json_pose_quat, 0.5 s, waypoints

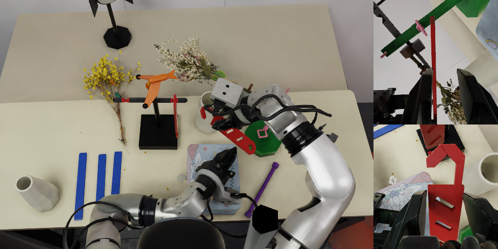R 346 -91 197, 21 53 -82, 90 -44 -5, 36. L 285 -116 139, 77 -59 -24, 19 56 -81, 23. Camera -9 -3 864, 46 -2 -89, -5 -100 -1
{"right": {"position": [0.346, -0.091, 0.197], "rotation": [0.176, -0.813, -0.501, -0.238], "gripper": 0.036}, "left": {"position": [0.285, -0.116, 0.139], "rotation": [0.423, -0.125, 0.776, -0.451], "gripper": 0.023}}

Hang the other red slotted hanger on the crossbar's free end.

{"right": {"rotation": [0.175, -0.813, -0.503, -0.236], "gripper": 0.000}, "left": {"position": [0.284, -0.119, 0.148], "rotation": [0.430, -0.121, 0.768, -0.459], "gripper": 0.022}}
